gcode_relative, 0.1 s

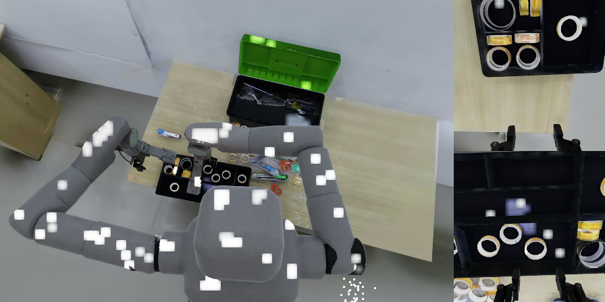R 332 126 96, -1 1 -100, 20 98 0, 44. L 339 362 110, 0 -1 -100, -98 19 0, 47. Camera -9 24 1211, 33 2 -94, 1 -100 -2

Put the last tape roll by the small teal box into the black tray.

T1 G91 G1 X-0.1 Y-0.2 Z-1.5 A0.0 B0.0 C0.0 S44.5
T2 G91 G1 X0.0 Y0.0 Z0.0 A0.0 B0.0 C0.0 S48.1
